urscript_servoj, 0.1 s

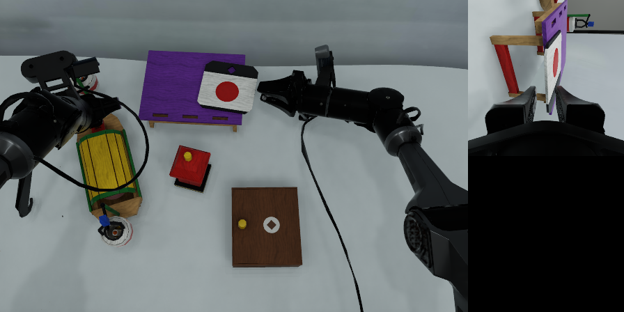R joints 4 163 -131 87 61 -24, 570 -24 92, 27 93 -26, 7 25 97, 23. L joints -6 117 -77 28 31 -48, 480 303 140, 47 19 -86, -36 93 1, 21. Camera 163 18 791, 36 2 -93, 6 -100 0
servoj([0.0730, 2.8479, -2.2937, 1.5188, 1.0589, -0.4213]) # right
rq_move(196) # right
servoj([-0.1068, 2.0492, -1.3450, 0.4973, 0.5343, -0.8384]) # left
rq_move(202) # left

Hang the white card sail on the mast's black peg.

servoj([0.0996, 2.8818, -2.3559, 1.5041, 1.0269, -0.3818]) # right
rq_move(194) # right
rq_move(199) # left
